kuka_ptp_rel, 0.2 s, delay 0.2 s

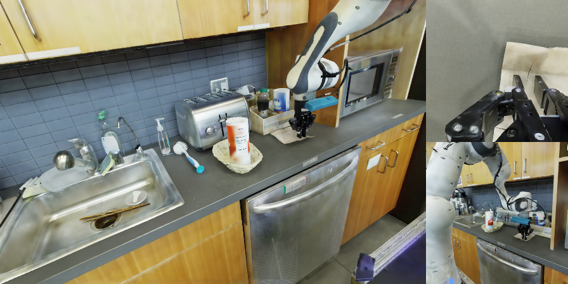R joints -6 24 -4 -123 5 148 -9, 564 -91 14, 1 2 -100, 7 100 2, 20. Camera -36 613 435, 83 -37 -42, -46 -88 -14

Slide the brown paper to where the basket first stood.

PTP_REL {A1 0.13, A2 -4.80, A3 -0.08, A4 -0.58, A5 -0.33, A6 -2.49, A7 0.04}
GRIP(19.9)
